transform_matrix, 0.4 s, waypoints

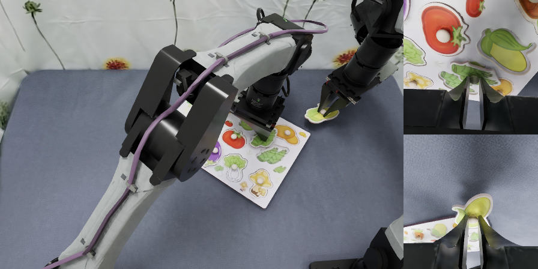R 349 -262 56, 0 0 -100, -87 -49 0, 13. L 307 -112 30, -3 5 -100, 83 -56 -6, 13. Camera -8 72 584, 50 -7 -86, -7 -100 4
right matrix: 0.495 -0.869 0.005 0.349 -0.869 -0.495 0.000 -0.262 0.003 -0.004 -1.000 0.056; gripper: 0.013
left matrix: 0.562 0.827 -0.035 0.307 0.827 -0.560 0.048 -0.112 0.020 -0.055 -0.998 0.030; gripper: 0.013

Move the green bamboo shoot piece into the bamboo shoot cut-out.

right matrix: 0.505 -0.863 0.004 0.349 -0.863 -0.505 -0.006 -0.262 0.007 0.000 -1.000 0.057; gripper: 0.000
left matrix: 0.705 0.709 0.021 0.274 0.709 -0.705 0.001 -0.124 0.015 0.014 -1.000 0.057; gripper: 0.000
